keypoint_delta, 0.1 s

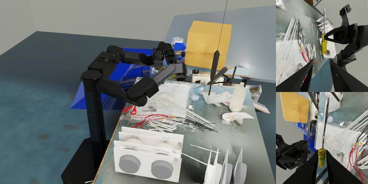R 291 851 1428, 22 69 69, 2 70 -71, 20. L 241 842 1515, 13 45 -88, -33 -82 -47, 43. Base. Camera 1176, 0 56 83, 100 0 0

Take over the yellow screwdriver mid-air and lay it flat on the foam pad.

R500500500500508492500492508 L498502491501493496505501499 B500500498
